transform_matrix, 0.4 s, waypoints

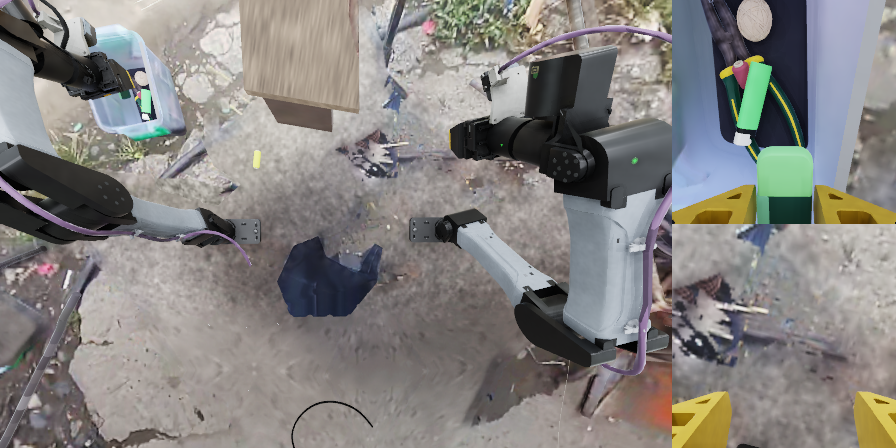R 200 -261 244, 41 10 -91, 24 -97 1, 52. L 336 473 154, 24 6 -97, 25 -97 0, 20. Camera 47 -6 725, -4 0 -100, -1 -100 0
right matrix: 0.880 0.243 0.408 0.200 0.223 -0.970 0.097 -0.261 0.419 0.005 -0.908 0.244; gripper: 0.052
left matrix: 0.939 0.249 0.239 0.336 0.242 -0.969 0.059 0.473 0.246 0.003 -0.969 0.154; gripper: 0.020

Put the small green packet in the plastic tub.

right matrix: 0.880 0.243 0.407 0.200 0.223 -0.970 0.097 -0.261 0.419 0.006 -0.908 0.245; gripper: 0.053
left matrix: 0.881 0.460 0.106 0.340 0.457 -0.888 0.057 0.514 0.120 -0.002 -0.993 0.148; gripper: 0.000
